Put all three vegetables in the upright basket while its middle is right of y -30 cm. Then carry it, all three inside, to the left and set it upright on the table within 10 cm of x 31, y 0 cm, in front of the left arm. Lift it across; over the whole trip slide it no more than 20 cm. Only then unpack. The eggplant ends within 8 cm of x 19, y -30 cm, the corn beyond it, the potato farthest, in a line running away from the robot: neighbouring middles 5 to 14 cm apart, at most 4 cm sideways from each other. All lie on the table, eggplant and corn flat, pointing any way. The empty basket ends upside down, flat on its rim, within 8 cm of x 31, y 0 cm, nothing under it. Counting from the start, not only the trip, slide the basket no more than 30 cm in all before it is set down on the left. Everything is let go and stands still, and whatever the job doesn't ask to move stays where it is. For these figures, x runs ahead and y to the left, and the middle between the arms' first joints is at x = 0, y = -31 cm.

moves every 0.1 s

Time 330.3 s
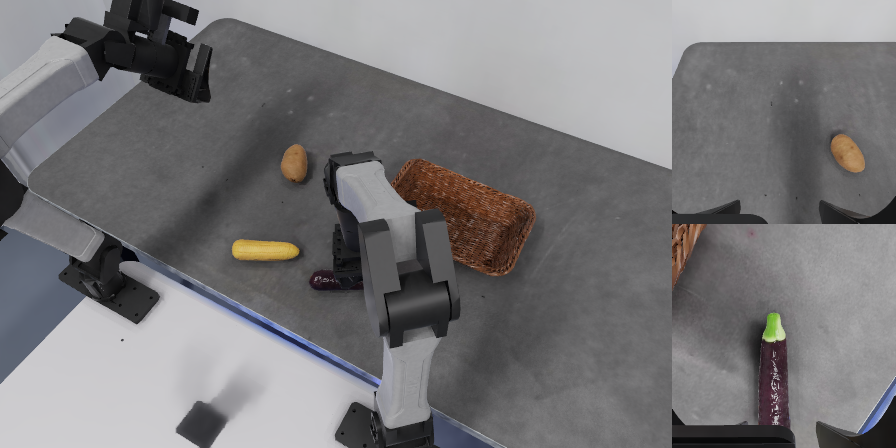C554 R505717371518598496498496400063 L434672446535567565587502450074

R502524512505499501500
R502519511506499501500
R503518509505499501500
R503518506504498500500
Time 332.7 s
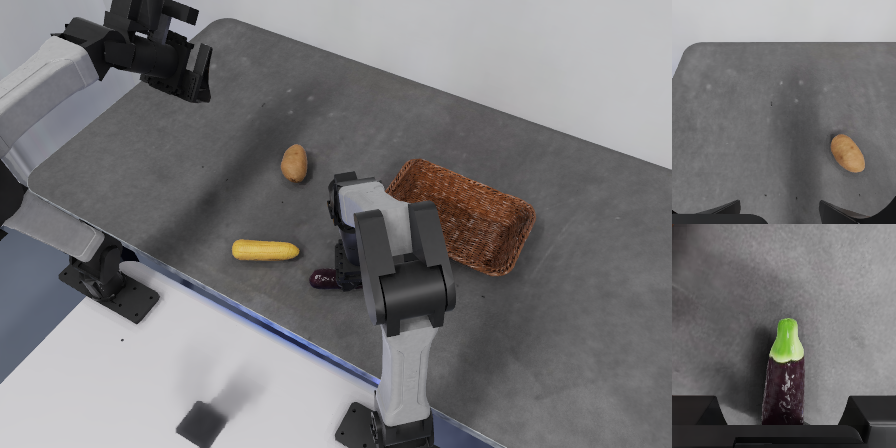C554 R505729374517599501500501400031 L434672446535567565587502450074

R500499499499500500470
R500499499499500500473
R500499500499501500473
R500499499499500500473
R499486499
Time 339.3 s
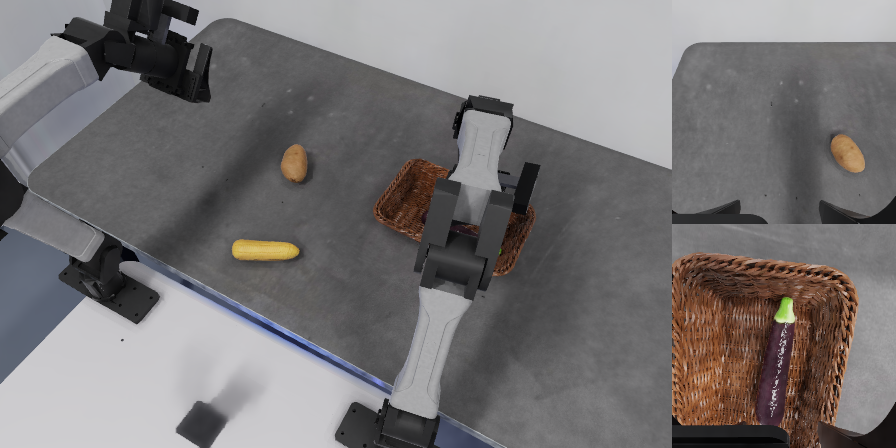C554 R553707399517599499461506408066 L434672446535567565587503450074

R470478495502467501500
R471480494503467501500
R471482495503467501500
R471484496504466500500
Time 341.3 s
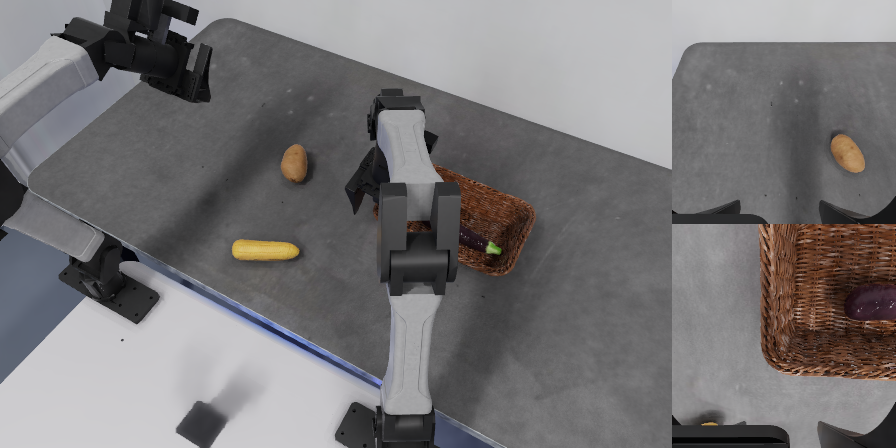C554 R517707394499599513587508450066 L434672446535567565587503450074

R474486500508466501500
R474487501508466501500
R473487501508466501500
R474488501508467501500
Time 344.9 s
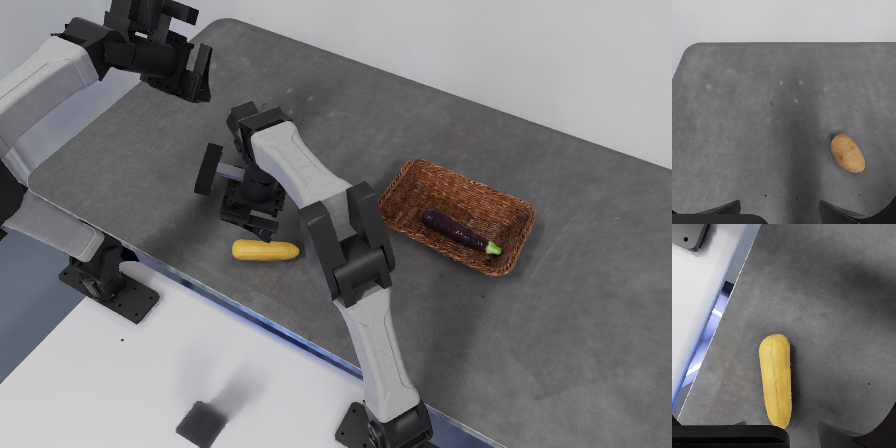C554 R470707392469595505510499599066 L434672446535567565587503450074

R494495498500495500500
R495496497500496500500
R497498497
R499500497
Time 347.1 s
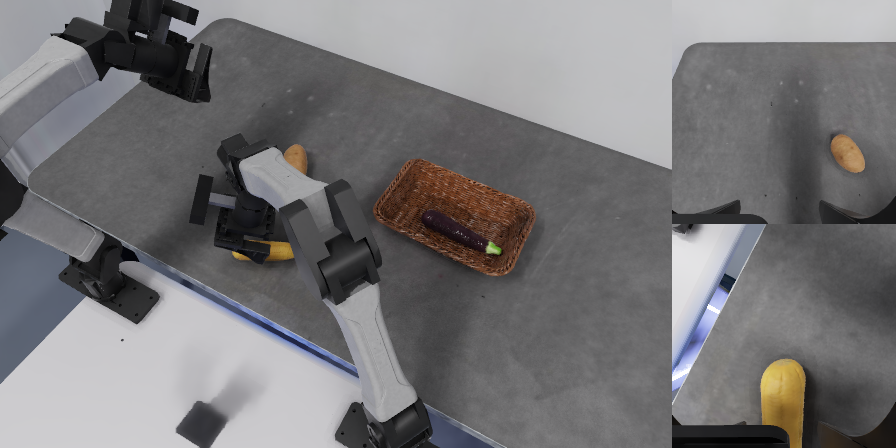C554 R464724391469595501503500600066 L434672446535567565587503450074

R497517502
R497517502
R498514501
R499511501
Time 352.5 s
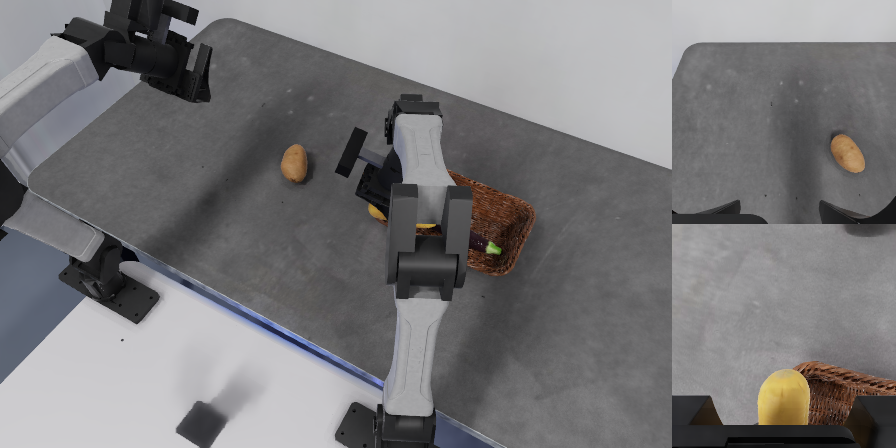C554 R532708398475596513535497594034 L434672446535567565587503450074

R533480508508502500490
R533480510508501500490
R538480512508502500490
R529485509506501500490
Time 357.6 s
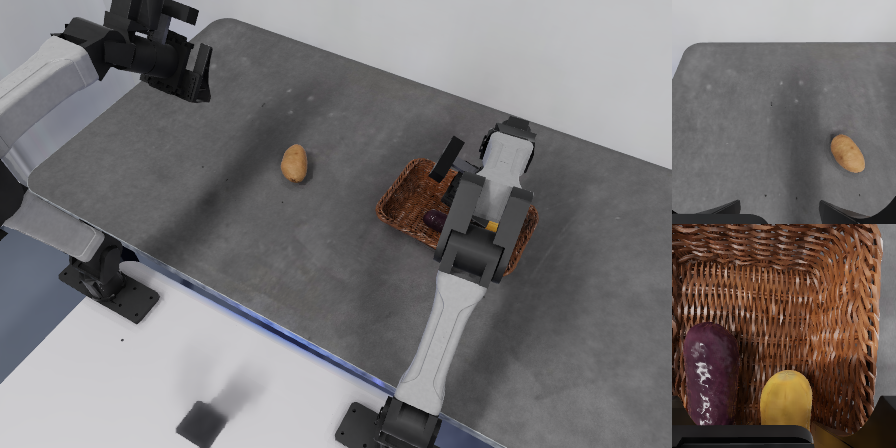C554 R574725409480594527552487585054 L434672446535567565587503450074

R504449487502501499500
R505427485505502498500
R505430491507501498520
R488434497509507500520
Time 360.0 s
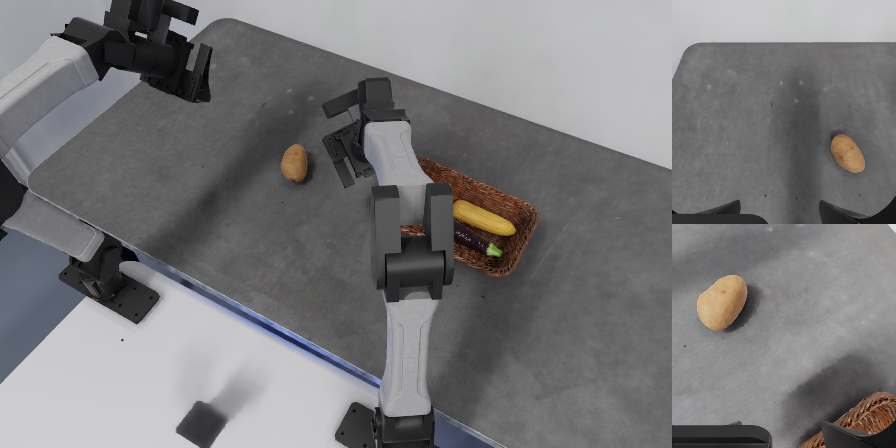C554 R516705421483581556589489544074 L434672446535567565587503450074

R479490516507518503500
R476493517507517504500
R476495519507519505500
R471496524508521505500
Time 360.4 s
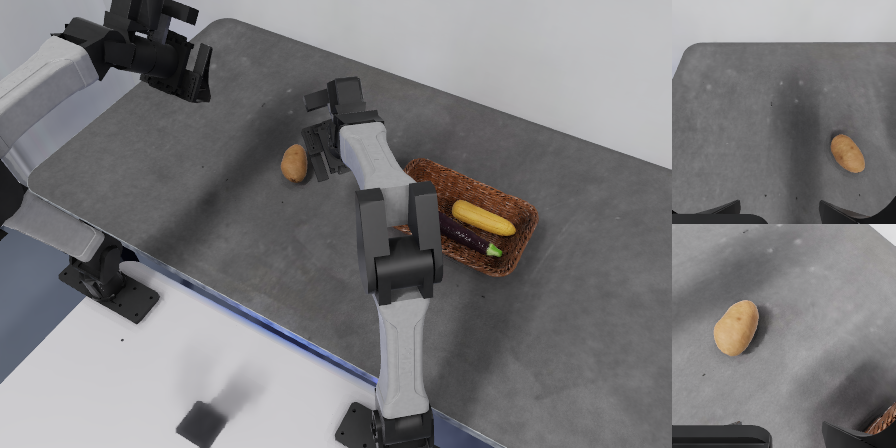C554 R505703423486578561594491533074 L434672446535567565587503450074

R478497523507518504500
R475498523507518504500
R474498523507519505500
R472497526508520505500
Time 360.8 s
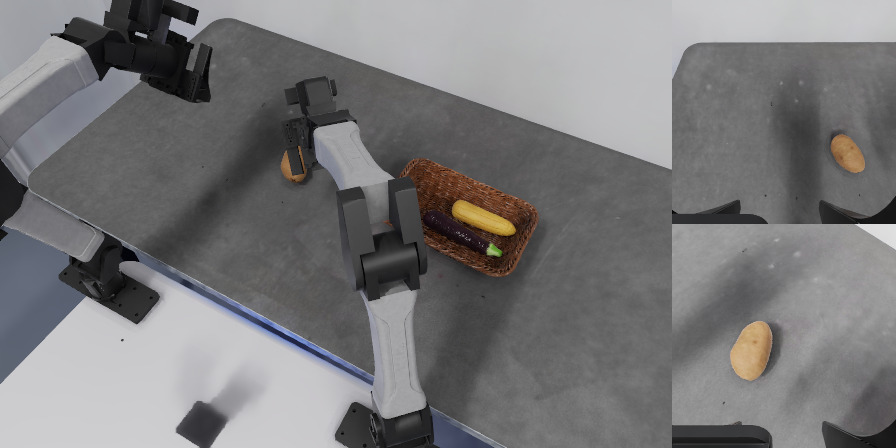C554 R492704428491575566598494520074 L434672446535567565587503450074

R477497523508517504500
R480497520507516504500
R485497519506516504500
R488497520506515503500
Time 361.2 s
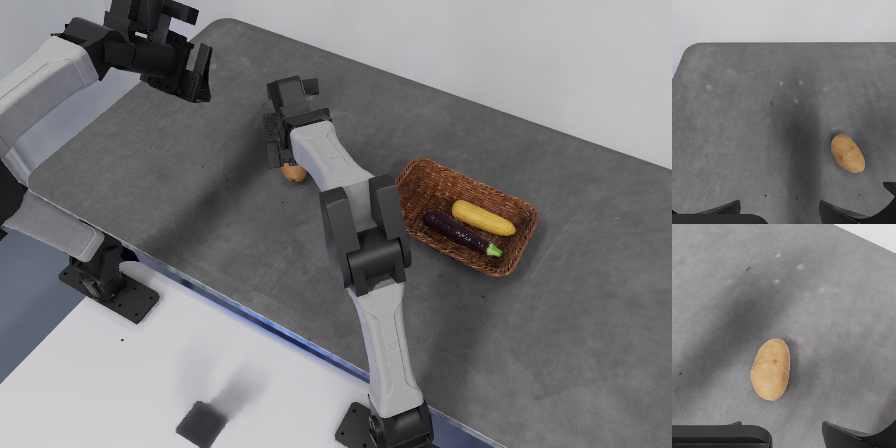C554 R483704431495572569599497510074 L434672446535567565587503450074

R490499517505513503500
R492501513504512502500
R494501512503511501500
R496501512503510501500
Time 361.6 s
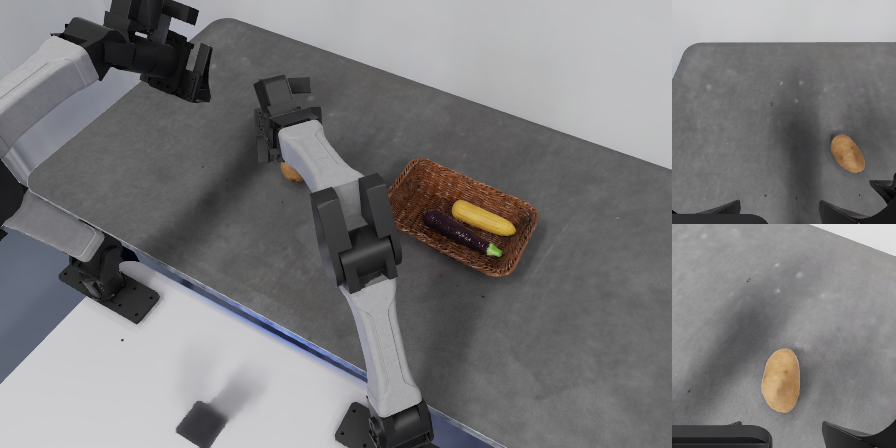C554 R479703434497569572600500504074 L434672446535567565587503450074

R497501510503509501500
R498502508502508501500
R497503508502508500500
R499503509502508500500
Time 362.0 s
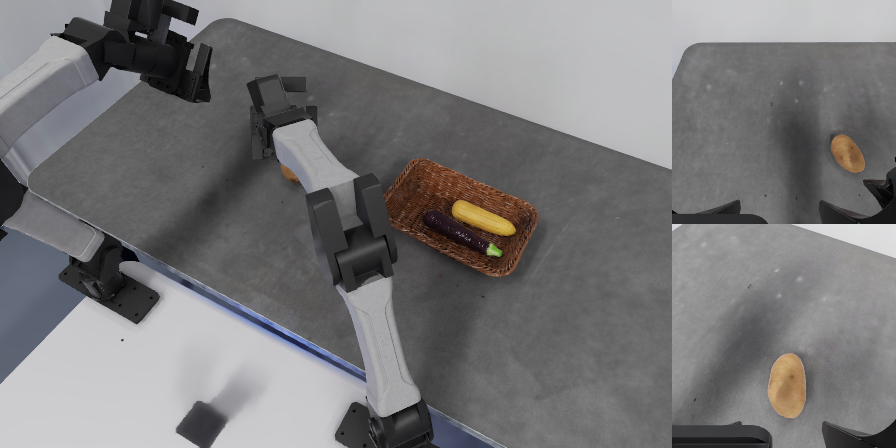C554 R476703435499568573600501501074 L434672446535567565587503450074

R501503507501507500500
R504503506500506499500
R505503506500505499500
R506503505500505499500
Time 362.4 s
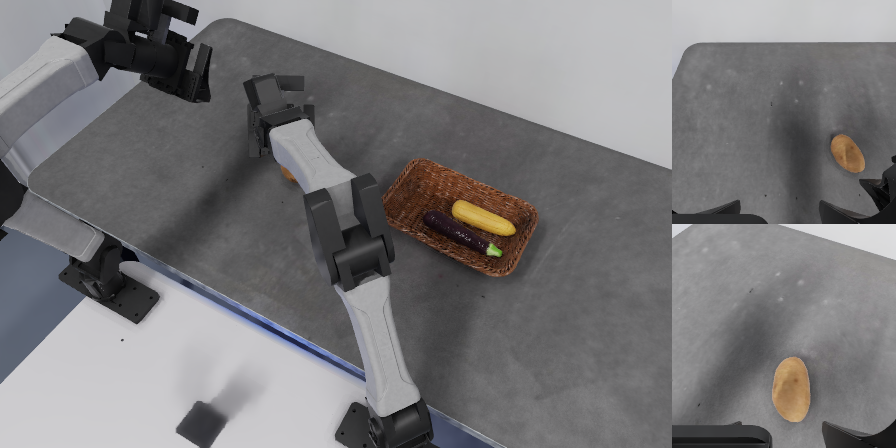C554 R475703436499567574600502500074 L434672446535567565587503450074

R507505503499505498500
R506505502499504498500
R505504501499503499500
R504502500
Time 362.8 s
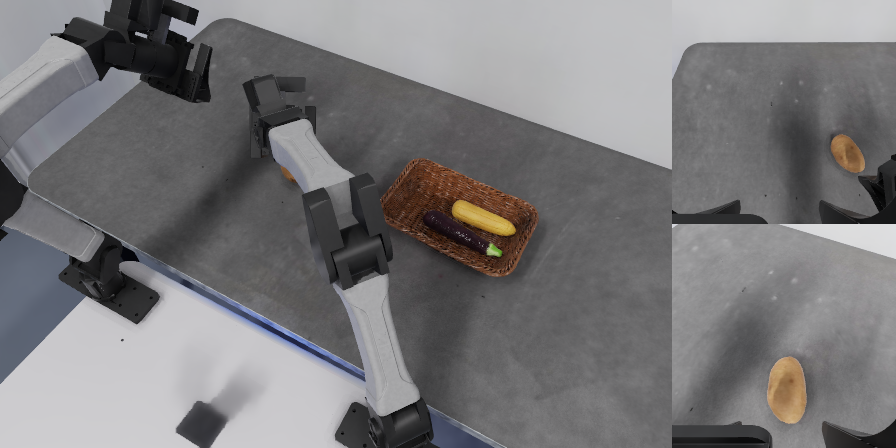C554 R476704436503568573600501496074 L434672446535567565587503450074

R502500500
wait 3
R501508506501498500500
R502517512501497500500
R502530519501495500500
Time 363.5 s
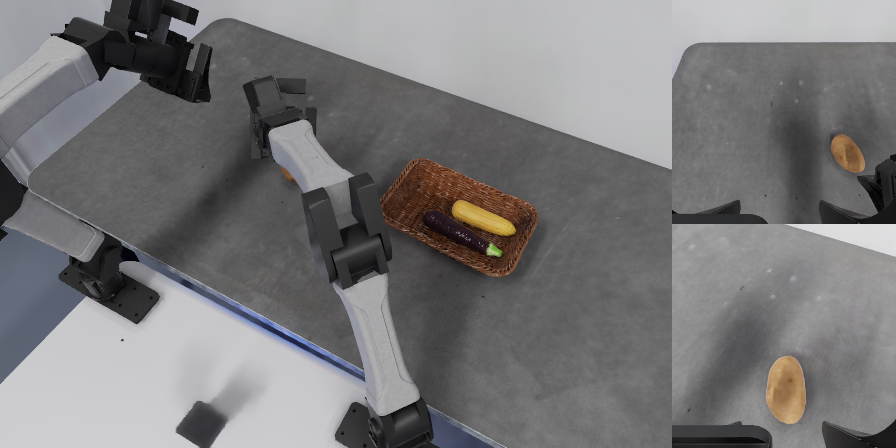C554 R476705437503568573600500495074 L434672446535567565587503450074

R502537524501494500500
R501529521501493501500
R497521521503494502500
R493509522505494503500
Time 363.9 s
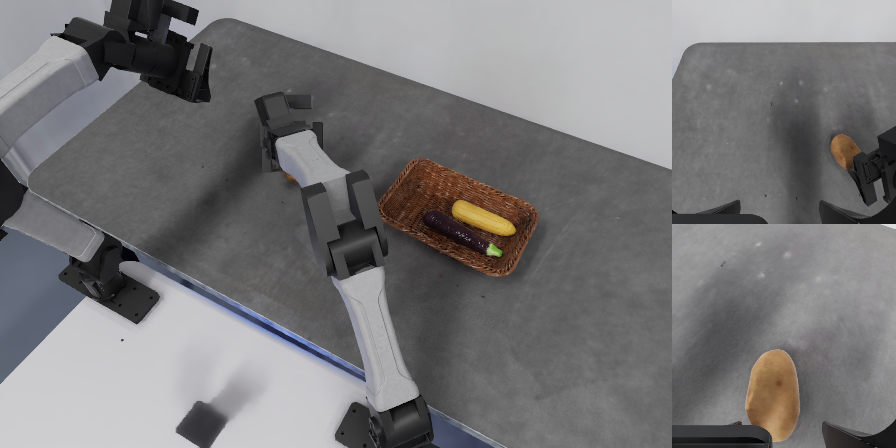C554 R480720440505571570600497496074 L434672446535567565587503450074

R489504524507494504500
R490501520506494503500
R493503517504494503500
R494505515504495503500
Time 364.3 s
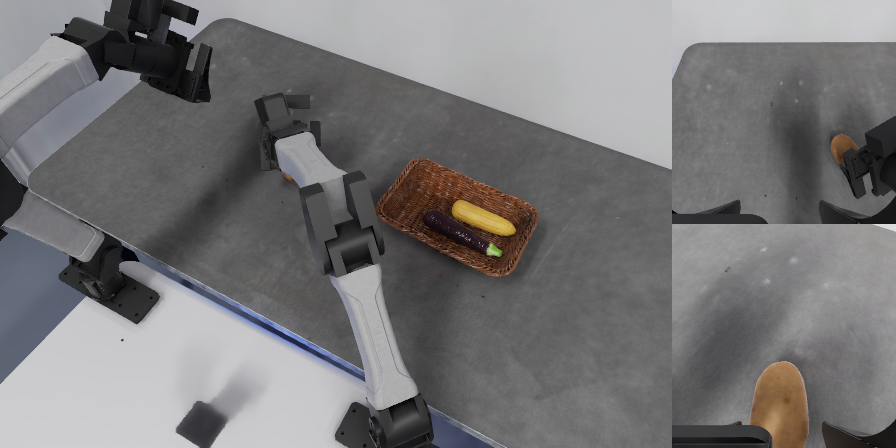C554 R479722444504570572600498497074 L434672446535567565587503450074

R495505515504495503500
R495505513503496502500
R494505513503496502500
R494504513503496502500
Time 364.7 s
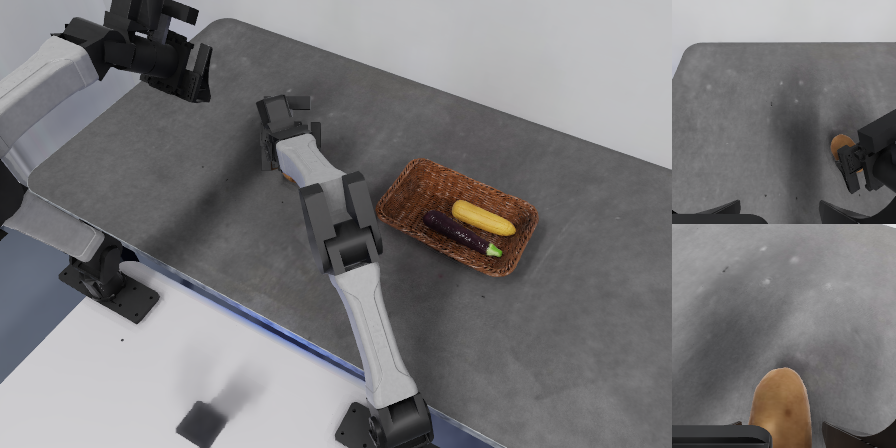C554 R479724447504569572600498497074 L434672446535567565587503450074

R495504511503495502500
R495503510503495502500
R496501509503495502500
R496499509503496502500
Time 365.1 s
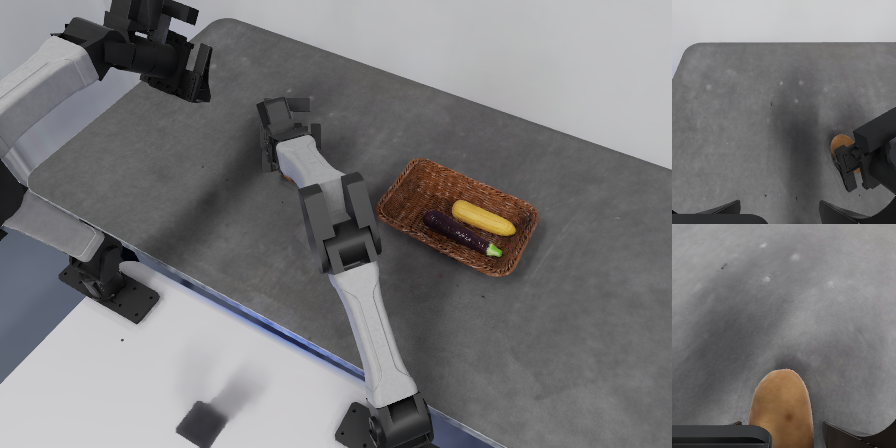C554 R479726447504570572600498497074 L434672446535567565587503450074

R495497508503496503500
R495496508503496503500
R495497507503496503500
R496497507503496502500
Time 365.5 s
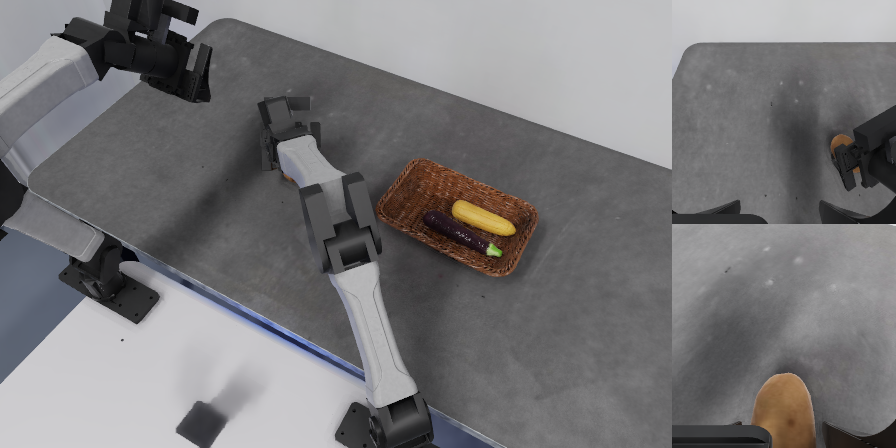C554 R478726448501568573600499499074 L434672446535567565587503450074

R497498505502497501500
R498500502
R499502500
R500502499
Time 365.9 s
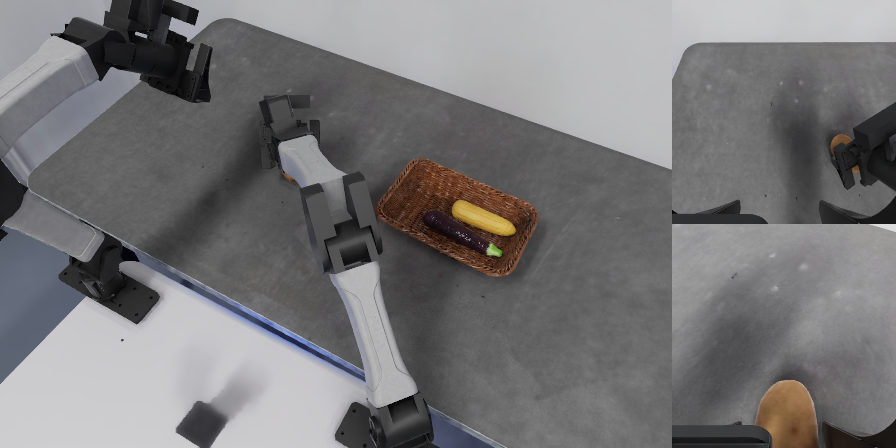C554 R477725450499567574600500501074 L434672446535567565587503450074

hold
hold
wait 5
R500501499499501500460
R500501499499500500460
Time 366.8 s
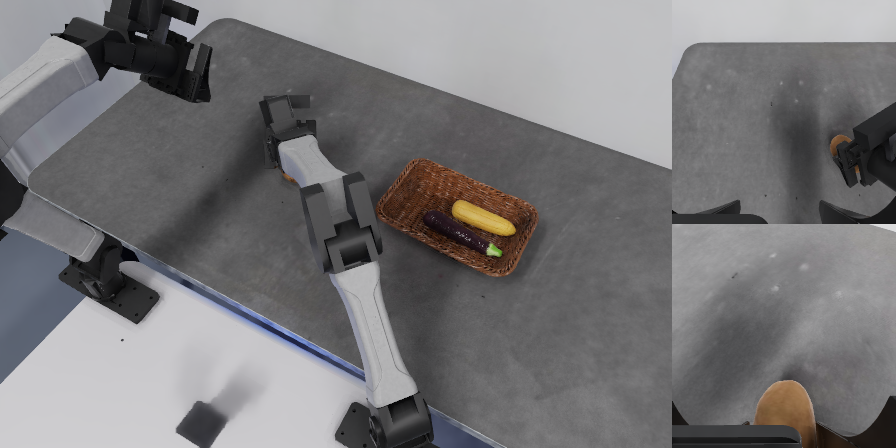C554 R477725450499567574600500501060 L434672446535567565587503450074

R500501499499500500460
R500501499499500500460
R500501499500500500460
R500501499500500500460
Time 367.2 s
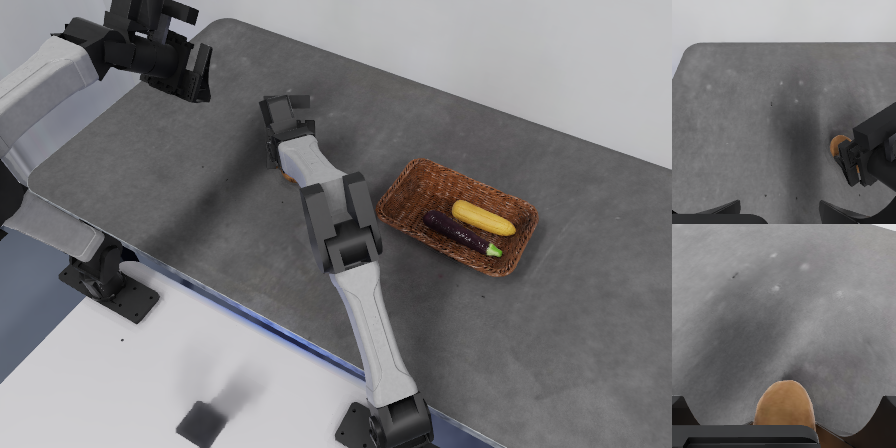C554 R477725450499567574600500502051 L434672446535567565587503450074

R500489492
R500478484
R503461472
R507443461499499500490
R519430458501495500490
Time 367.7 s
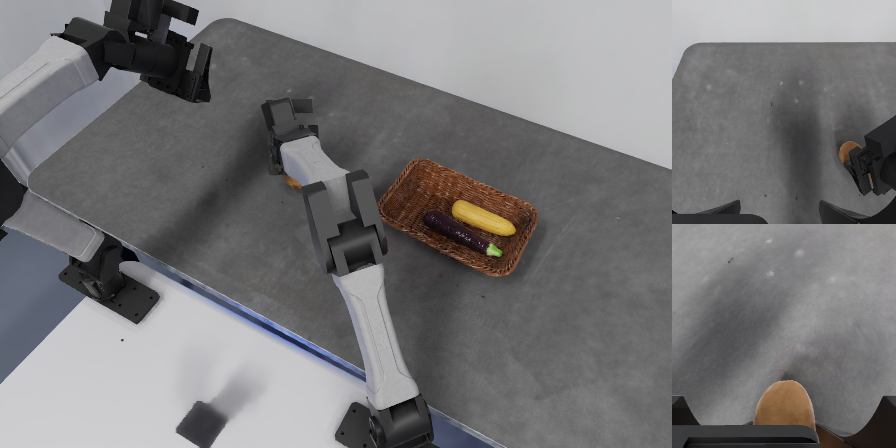C554 R480723442500571570600498502051 L434672446535567565587503450074

R514433472504495502490
R521432473506491502490
R530450478505488501490
R542467476503485499490
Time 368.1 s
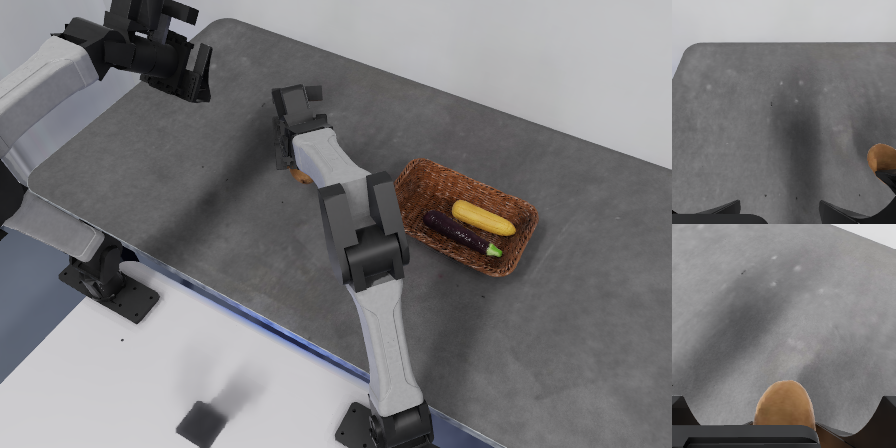C554 R486709433493570571600500510051 L434672446535567565587503450074

R545472482504484499490
R528473490506486500490
R523471492508484501490
R524469493509482501490
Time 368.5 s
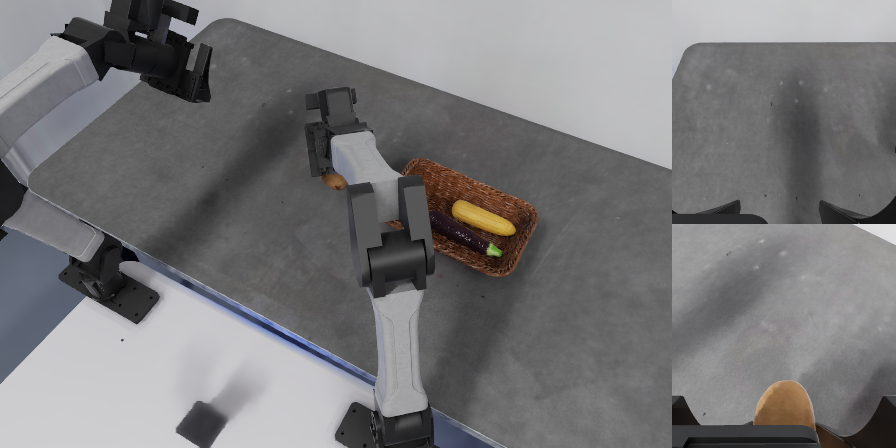C554 R500709429487573567598499520051 L434672446535567565587503450074

R529470489509479501490
R523470493509484501490
R528471494509484501490
R527473492509482500490
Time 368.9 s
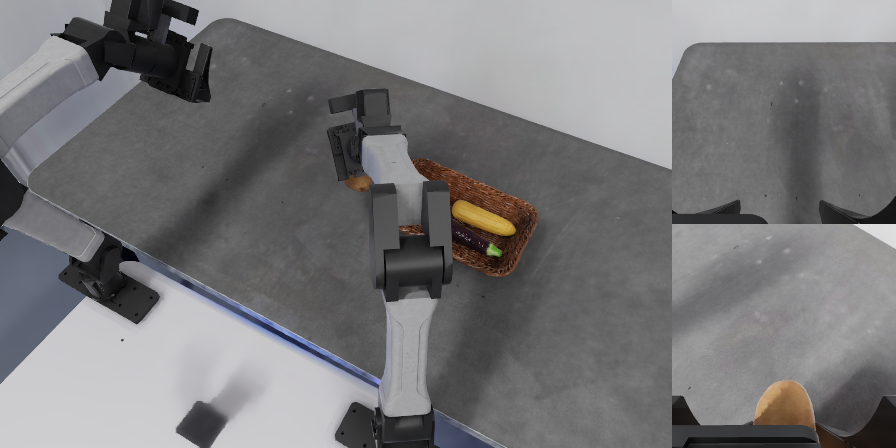C554 R511708427477572566595501532051 L434672446535567565587503450074

R531475487508479500490
R521476488508483500490
R525477485506484499490
R526479482505482499490
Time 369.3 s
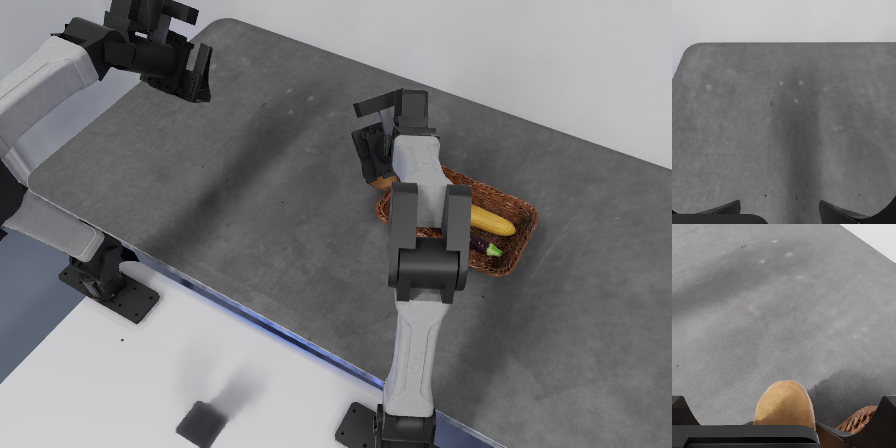C554 R522707426468569564589500545051 L434672446535567565587503450074

R530480479504479499490
R521479482504483499490
R526477485505483499490
R526477487506482499490
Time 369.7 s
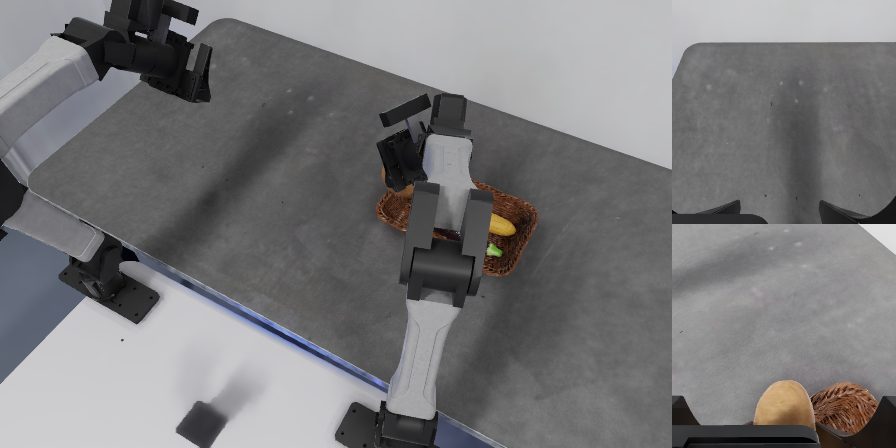C554 R533706421459569560582500557051 L434672446535567565587503450074

R530479487506479499490
R521486488504483500490
R525498486501483500490
R524505482498481500490
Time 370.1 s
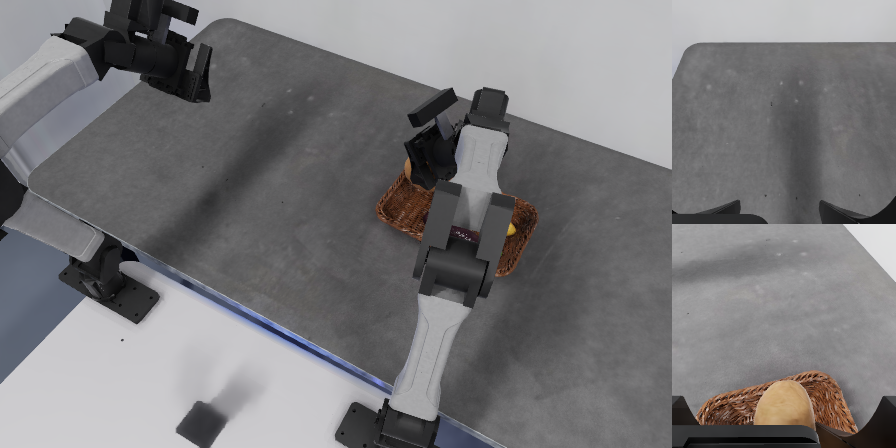C554 R544702420452567557574496567051 L434672446535567565587503450074

R529505482499479500490
R523515486498480500490
R517524489498481501490
R506529493497482501490
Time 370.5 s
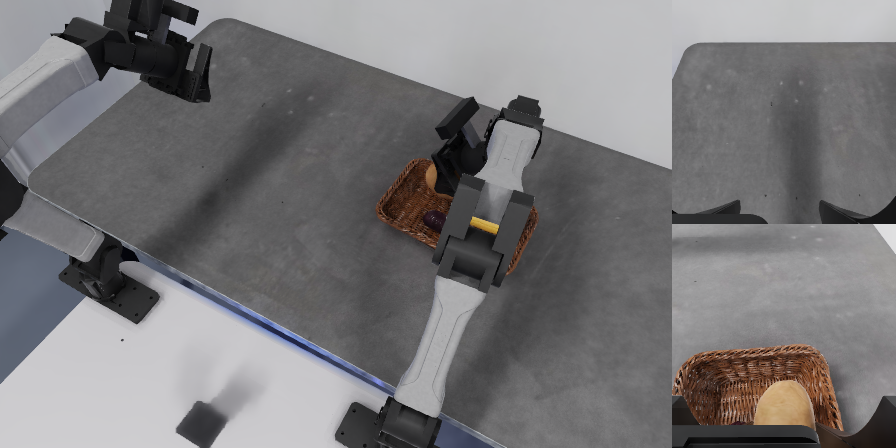C554 R555707419445568549564496577051 L434672446535567565587503450074

R493527496497486502490
R485518499499491502490
R485515499498495500490
R485518499497497500490
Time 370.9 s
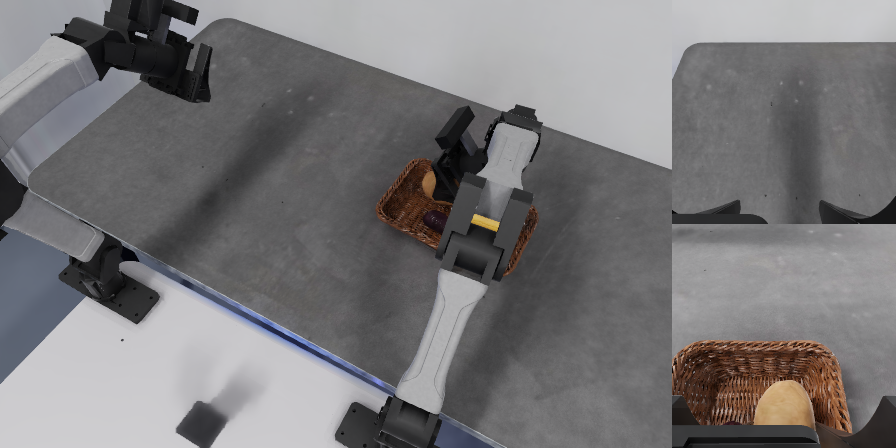C554 R554714420440567543556497583051 L434672446535567565587503451074

R486519500497497500490
R489518501
R493516502
R495514502
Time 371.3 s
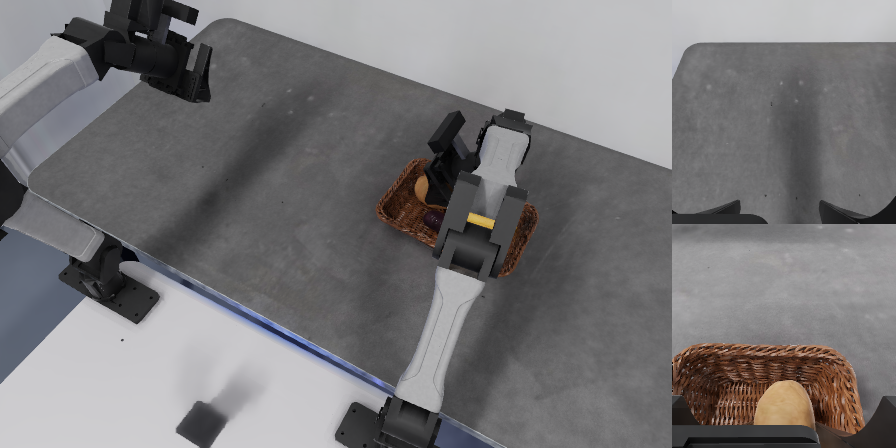C554 R551718421438567540554500584051 L434672446535567565587503451074

R495513502
R494513502
R494511501
R494509501
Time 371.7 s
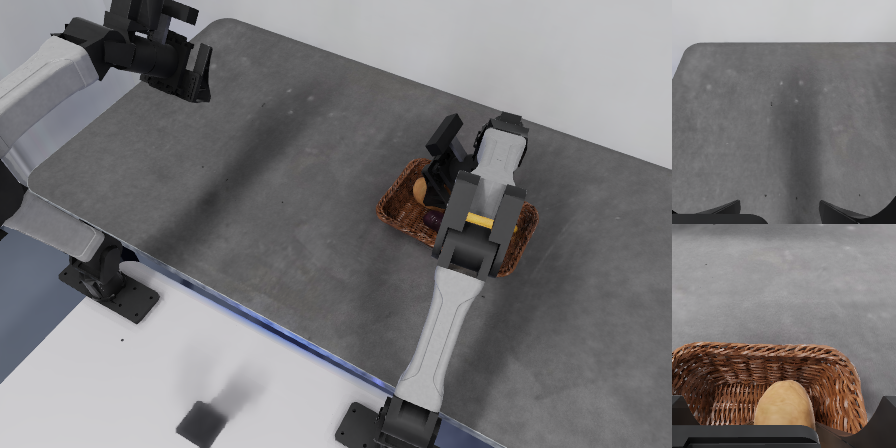C554 R550720421438567540554499584051 L434672446535567565587503451074

R495507500
R496505500
R496506499
R496505499
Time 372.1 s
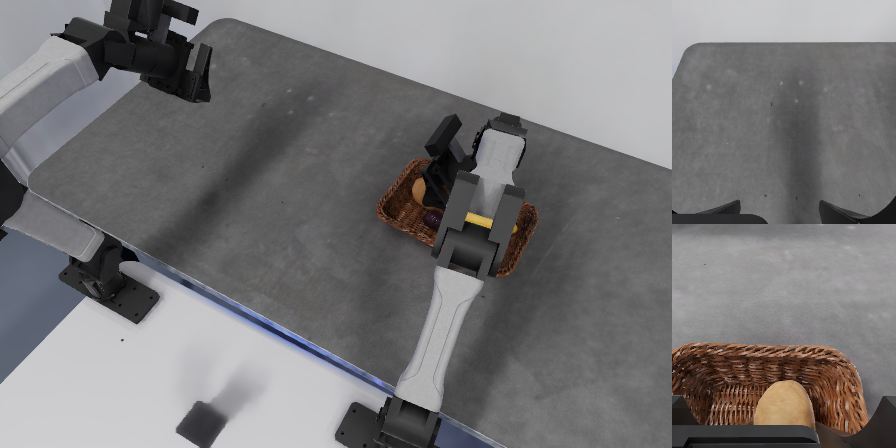C554 R550721422438567540554499584051 L434672446535567565587503451074

R497504499
R499502500
R500502498
R501502498
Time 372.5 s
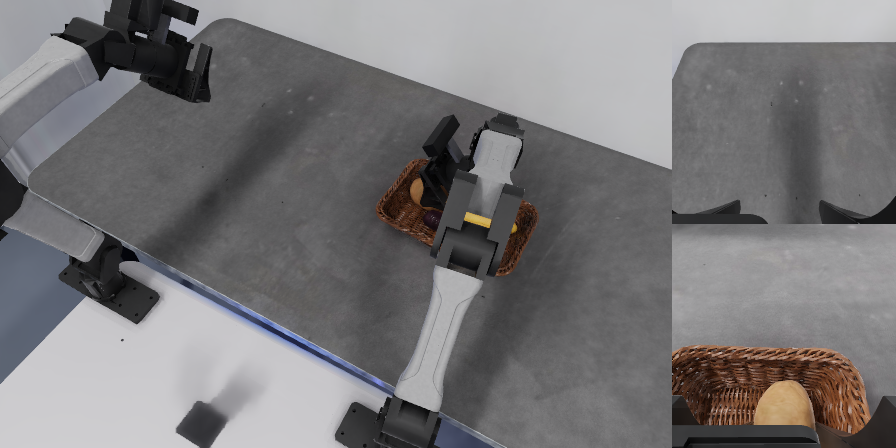C554 R549721422438567540554499584051 L434672446535567565587503451074

R501501498
R501501497
R501501497
R500501498
R500501498
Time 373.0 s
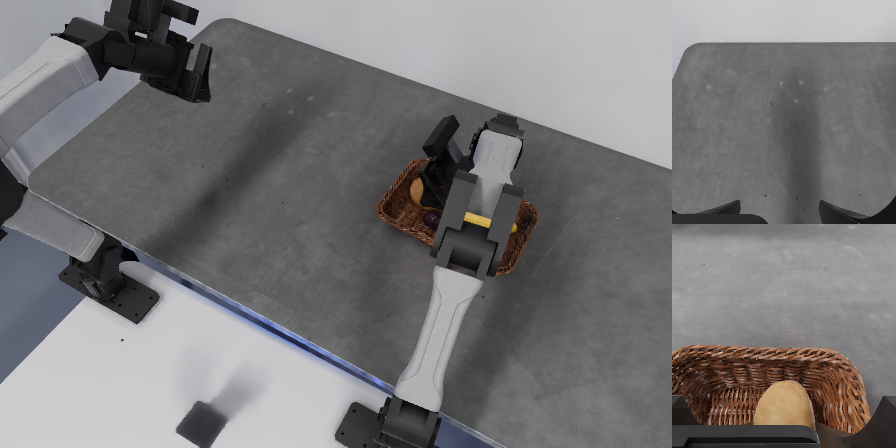C554 R549721422438567541554499584051 L434672446535567565587503451074

R500500498
R500500498
R500500498499500500522
R500500498499500500522
R500500498499500500521
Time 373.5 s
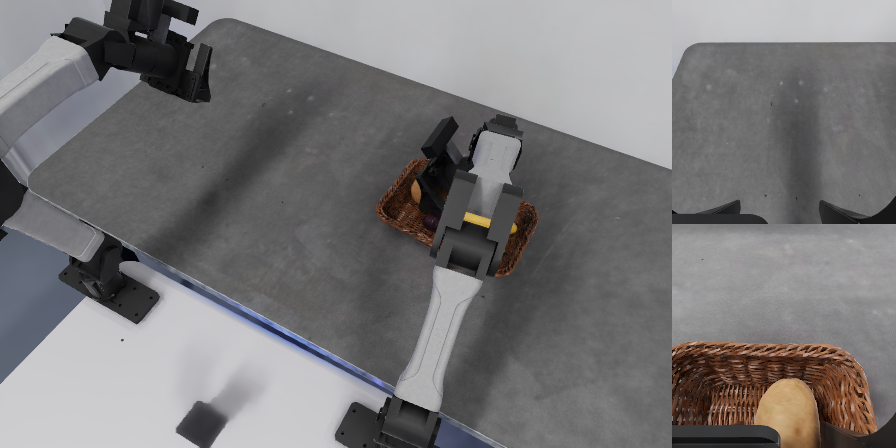C554 R549723421439569539554500584072 L434672446535567565587503451074

R499496500
R505482497503500501500
R511471492504500501500
R520453484506500500500
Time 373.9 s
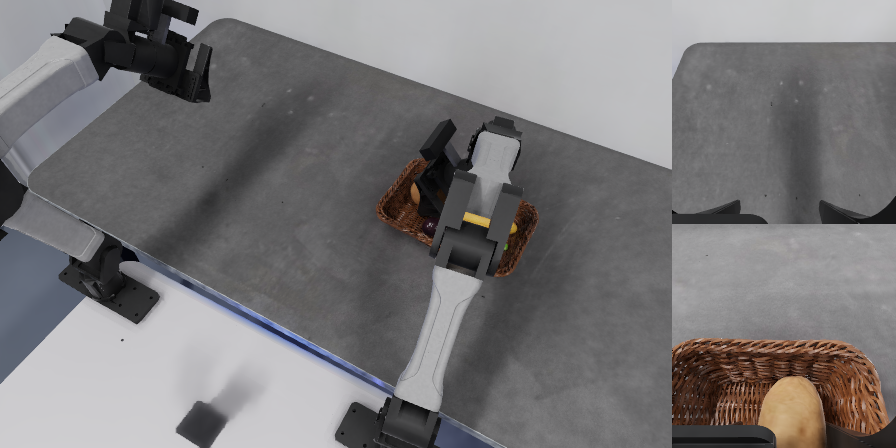C554 R549723419439570537553502585072 L434672446535567565587503451074

R527435479509500499500
R529425470512501494468
R520436479512501494468
R513443473511500490481
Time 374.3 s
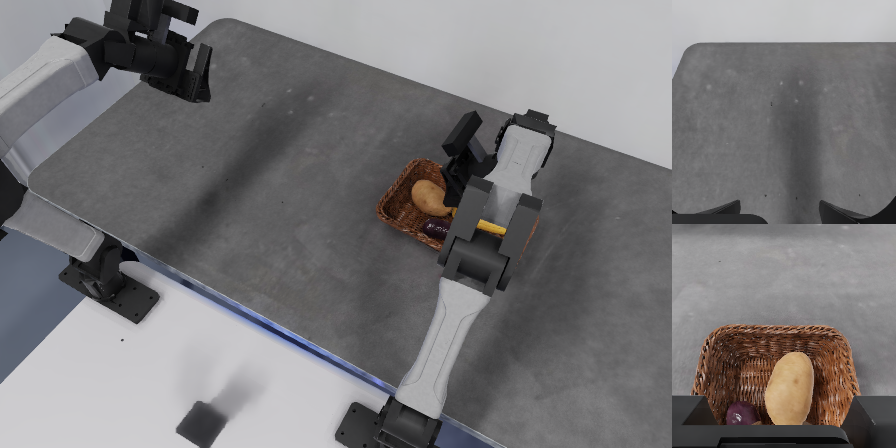C554 R557709411442570542556497583037 L434672446535567565587503451074

R503466469507501484500
R496485462503503479500
R496491466504505475500
R498489477507505471500
